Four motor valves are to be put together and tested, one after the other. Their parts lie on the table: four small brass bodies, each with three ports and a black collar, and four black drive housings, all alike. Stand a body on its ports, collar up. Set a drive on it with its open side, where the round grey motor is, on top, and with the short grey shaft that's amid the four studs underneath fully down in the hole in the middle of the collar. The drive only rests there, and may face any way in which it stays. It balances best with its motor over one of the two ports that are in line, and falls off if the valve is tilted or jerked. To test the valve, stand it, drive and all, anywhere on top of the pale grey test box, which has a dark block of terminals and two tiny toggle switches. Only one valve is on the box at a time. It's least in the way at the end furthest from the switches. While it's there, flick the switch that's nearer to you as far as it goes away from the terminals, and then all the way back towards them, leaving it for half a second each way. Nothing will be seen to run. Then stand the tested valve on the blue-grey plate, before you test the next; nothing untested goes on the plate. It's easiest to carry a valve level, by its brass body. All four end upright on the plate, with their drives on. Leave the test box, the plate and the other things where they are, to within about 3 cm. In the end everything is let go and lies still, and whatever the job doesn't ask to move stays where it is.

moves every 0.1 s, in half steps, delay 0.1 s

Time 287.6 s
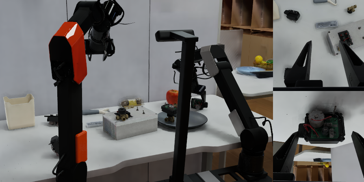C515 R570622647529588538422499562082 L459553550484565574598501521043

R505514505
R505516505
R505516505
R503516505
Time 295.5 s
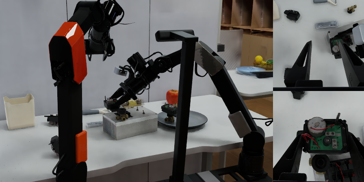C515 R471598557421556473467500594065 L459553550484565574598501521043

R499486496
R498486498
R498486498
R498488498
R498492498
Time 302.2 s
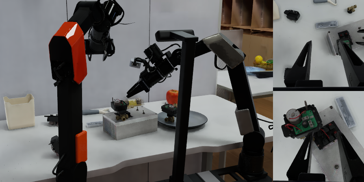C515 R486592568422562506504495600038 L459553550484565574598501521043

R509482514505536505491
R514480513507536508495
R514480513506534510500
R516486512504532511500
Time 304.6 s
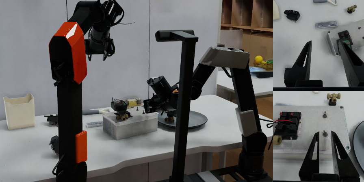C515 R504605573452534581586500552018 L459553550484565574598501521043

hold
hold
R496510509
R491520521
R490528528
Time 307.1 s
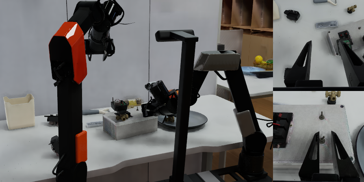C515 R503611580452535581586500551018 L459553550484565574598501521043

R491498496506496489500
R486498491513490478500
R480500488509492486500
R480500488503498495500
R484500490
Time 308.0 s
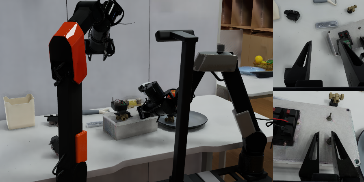C515 R500611578454534582584487553018 L459553550484565574598501521043

R502500500493502513500
R507498506491504514500
R511498506491504514500
R512500509494504511500
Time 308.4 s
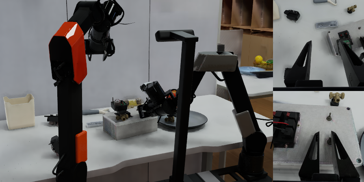C515 R500611578453534581585496552018 L459553550484565574598501521043

R509498506497502505500
R505496505
R505496503
R505498505
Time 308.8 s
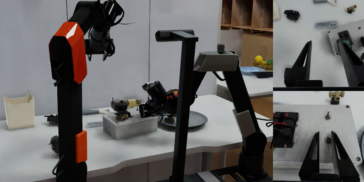C515 R500611578452535580586500552018 L459553550484565574598501521043

R503498505
R502496502
hold
hold
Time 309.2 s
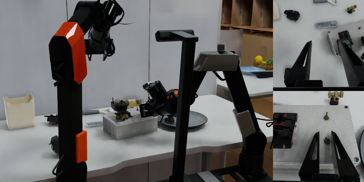C515 R501610579452534581586500551018 L459553550484565574598501521043

hold
hold
R508490490
R516478481
R515474467498500500500
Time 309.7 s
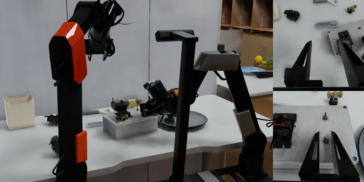C515 R501610578452535581586500551018 L459553550484565574598501521043

R511478457495500497500
R495496456489502494514
R481508457485504495514
R474518458485506493523
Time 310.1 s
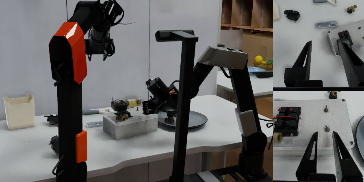C515 R504607572454539580587502549023 L459553550484565574598501521043

R477524454486506489515
R478520448488506489526
R479516444490506490519
R484512439494506490511
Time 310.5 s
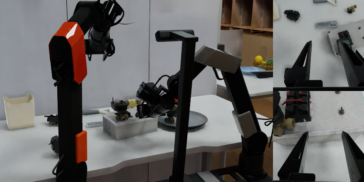C515 R500611562462551577590503543057 L459553550484565574598501521043

R487510438496506491500
R487504436498504491500
R489500436502504492500
R484490441503504495500
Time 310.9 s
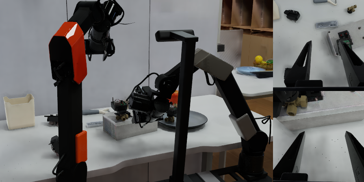C515 R499613551469556577593501537062 L459553550484565574598501521043

R478484448505504495500
R460472477
R445468500502500500500
R451476520
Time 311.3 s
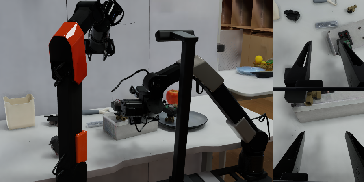C515 R494609544472555579594498535062 L459553550484565574598501521043

R467490528501502504500
R478500526
R483502521
R486502517
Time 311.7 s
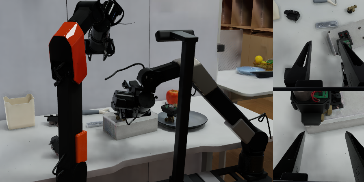C515 R488606548471554579594500534062 L459553550484565574598501521043

R487502514
R487502512
R487502512502500502500
R487502512
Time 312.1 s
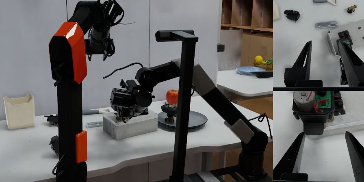C515 R486606551471554579594500534062 L459553550484565574598501521043

R492502509
R497502503
hold
R500504500
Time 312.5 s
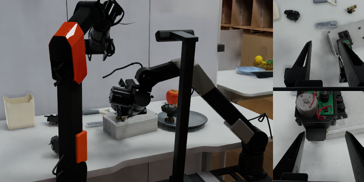C515 R484606552471553579594501534062 L459553550484565574598501521043

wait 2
R495510513
R491518525
R495514523
R497510522
R494508519
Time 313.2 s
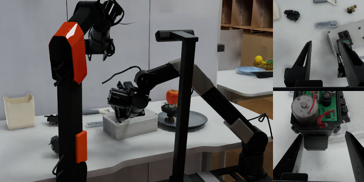C515 R483608556471553580594500534062 L459553550484565574598501521043

R494510517
R496508518
R500504510
R500504508
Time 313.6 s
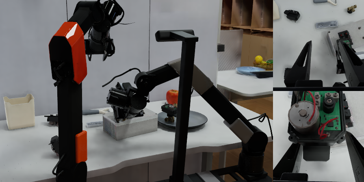C515 R482610559471553580594500534062 L459553550484565574598501521043

R498504510
R497506514
R497506514
R498504508498500500488
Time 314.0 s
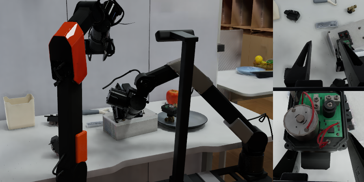C515 R481611561471553580594500534062 L459553550484565574598501521043

R500500502500500500488
R500500500500500500492
hold
hold
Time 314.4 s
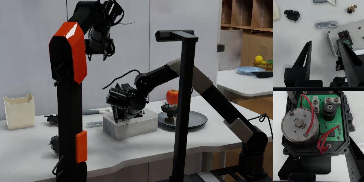C515 R481612561471553579594500534051 L459553550484565574598501521043

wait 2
R500500500500500500482
R500500500500500500482
R500500500500500500487
R500500500500500500487
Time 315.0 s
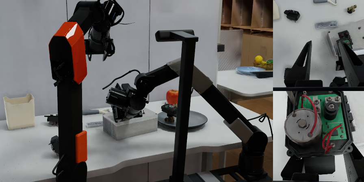C515 R481612561471553579594500534047 L459553550484565574598501521043

R500500500500500500487
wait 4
R504492501
R506482501
R510474502
R513466505
R519458514
R524452522501498506490
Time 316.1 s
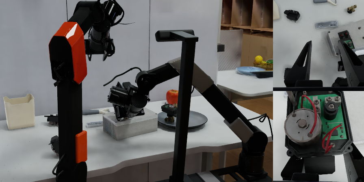C515 R483610562472555579594497535047 L459553550484565574598501521043

R534456534501496506490
R542462542501496506490
R547472549501496504490
R546480551501496504490
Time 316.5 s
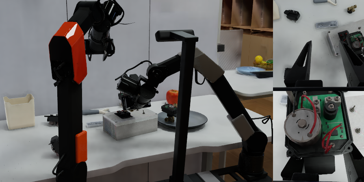C515 R488604566469554578592498538047 L459553550484565574598501521043

R550484554499494504490
R553484557499494504490
R554480561501492506490
R552480562501490506490
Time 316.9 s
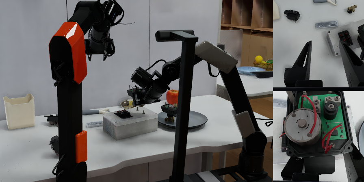C515 R498603577464555575589497545047 L459553550484565574598501521043

R543482548501494506490
R543482548503494507490
R542484552503490507490
R545482555501492506490
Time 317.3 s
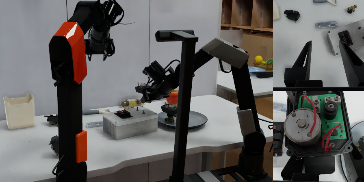C515 R506602587457556571585498553047 L459553550484565574598501521043

R549484558501492506490
R549488558503488507490
R543488548503492507490
R545492549503492507490
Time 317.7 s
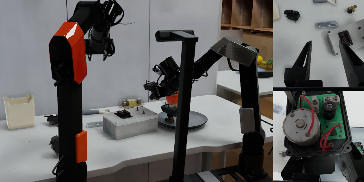C515 R515602597451556567580499560047 L459553550484565574598501521043

R544492551503486507490
R537490545503494505490
R539492545503494505490
R537494547503486507490
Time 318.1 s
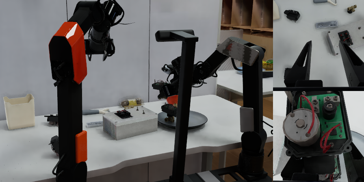C515 R523604604447556563576499564047 L459553550484565574598501521043

R536494543503494505490
R540502541505496505490
R537514537505486505490
R538514535503494503490
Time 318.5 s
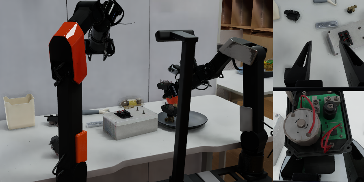C515 R529605611439555557568500573047 L459553550484565574598501521043

R535526528502496502490
R529532519503488505490
R527528518502494502490
R523532509502498500490
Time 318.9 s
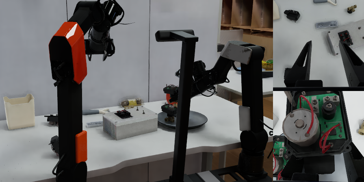C515 R535611615435554553563501577047 L459553550484565574598501521043

R510524502505494503490
R510528500503494503490
R512526501
R506516499
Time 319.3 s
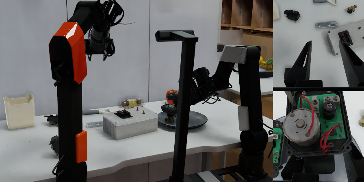C515 R540619615434555551561501579047 L459553550484565574598501521043

R502512498
R500508500
R500504502
R500502502
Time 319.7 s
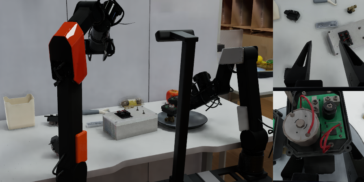C515 R541623614434555551561501579047 L459553550484565574598501521043

R500504500
R500506500
hold
R499494504
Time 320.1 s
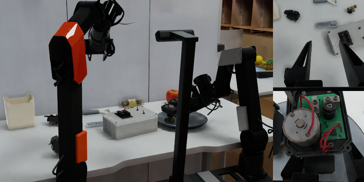C515 R541626613434555551561501579047 L459553550484565574598501521043

R497488505
R497488505
R497488503
R497488505
R497490503
